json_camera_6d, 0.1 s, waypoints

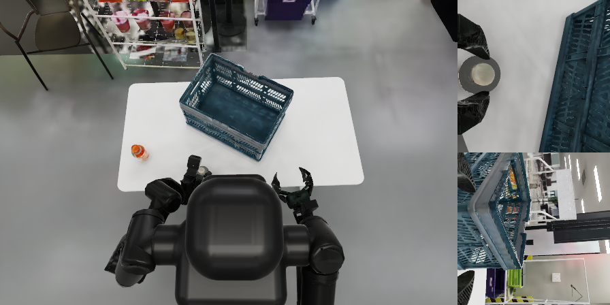R 230 51 1148, -25 -90 35, 97 -22 11, 95. L -124 83 1311, 16 -27 95, 97 25 -9, 45. Camera 1392, -2 -29 -96
{"right": {"position": [0.230, 0.051, 1.148], "rotation": [0.023, -0.368, -0.930, 0.969, -0.221, 0.111], "gripper": 0.095}, "left": {"position": [-0.124, 0.083, 1.311], "rotation": [0.209, -0.932, -0.295, 0.965, 0.245, -0.092], "gripper": 0.045}}

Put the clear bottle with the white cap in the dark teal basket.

{"right": {"position": [0.230, 0.051, 1.148], "rotation": [0.023, -0.368, -0.930, 0.969, -0.221, 0.111], "gripper": 0.095}, "left": {"position": [-0.124, 0.081, 1.311], "rotation": [0.212, -0.930, -0.300, 0.964, 0.249, -0.091], "gripper": 0.000}}
